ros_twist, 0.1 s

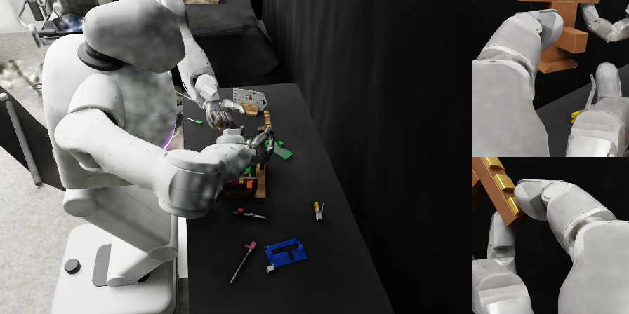R 470 -10 290, 52 83 19, -11 -15 98, 10, tips -41 -86 193, -40 -102 193, -24 -78 97, -5 -82 91, 16 -87 80. L 389 85 268, 54 -70 47, -19 -64 -74, 38, tips -47 72 198, -46 119 198, -25 77 99, -5 79 94, 14 83 85. Camera 259 -829 1058, 8 68 -73, 99 -12 0

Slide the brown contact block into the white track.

right_twist: {linear: {x: 0.000, y: 0.000, z: 0.000}, angular: {x: 0.00, y: 0.00, z: 0.00}}
right_gripper: {position: 0.000}
right_thumb: {thumb_x: 0.000, thumb_y: 0.000, thumb_z: 0.000}
right_index: {index_x: 0.000, index_y: 0.000, index_z: 0.000}
right_middle: {middle_x: 0.000, middle_y: 0.000, middle_z: 0.000}
right_ring: {ring_x: 0.000, ring_y: 0.000, ring_z: 0.000}
right_little: {little_x: 0.000, little_y: 0.000, little_z: 0.000}
left_twist: {linear: {x: 0.014, y: -0.018, z: 0.021}, angular: {x: -0.43, y: 0.46, z: 0.36}}
left_gripper: {position: 0.037}
left_thumb: {thumb_x: 0.000, thumb_y: 0.000, thumb_z: 0.000}
left_index: {index_x: 0.000, index_y: 0.000, index_z: 0.000}
left_middle: {middle_x: 0.000, middle_y: 0.000, middle_z: 0.000}
left_ring: {ring_x: 0.000, ring_y: 0.000, ring_z: 0.000}
left_little: {little_x: 0.000, little_y: 0.000, little_z: 0.000}
